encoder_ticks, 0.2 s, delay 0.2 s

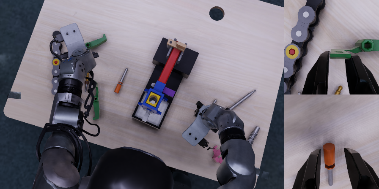R joints -63 -24 71 58 -53 -35 33, 275 -123 17, 6 8 -100, 39 92 10, 28. L joints -50 24 11 53 -43 39 39, 337 295 57, 31 39 -87, 66 -75 -10, 18. Camera 112 11 1082, 16 5 -99, 32 -95 0
1336,1779,2856,2713,1443,1649,2429,28,1475,2325,2176,2652,1558,2492,2496,18

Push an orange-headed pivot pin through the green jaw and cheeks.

1333,1798,2869,2744,1431,1643,2416,0,1475,2325,2176,2652,1558,2492,2496,0
